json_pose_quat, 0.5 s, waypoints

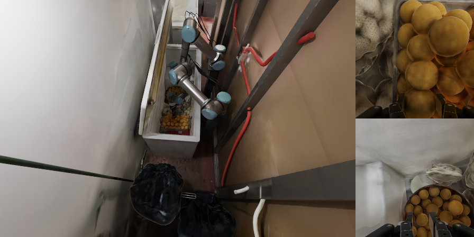R 396 -236 414, -24 -17 -95, 15 97 -21, 29. L 428 177 225, -15 45 -88, 1 89 45, 51. Camera 330 1027 1851, 3 -45 -89, -100 -7 0
{"right": {"position": [0.396, -0.236, 0.414], "rotation": [0.115, -0.088, -0.985, 0.097], "gripper": 0.029}, "left": {"position": [0.428, 0.177, 0.225], "rotation": [0.077, 0.011, -0.970, -0.231], "gripper": 0.051}}

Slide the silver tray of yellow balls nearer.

{"right": {"gripper": 0.030}, "left": {"position": [0.427, 0.176, 0.224], "rotation": [0.077, 0.012, -0.968, -0.239], "gripper": 0.066}}
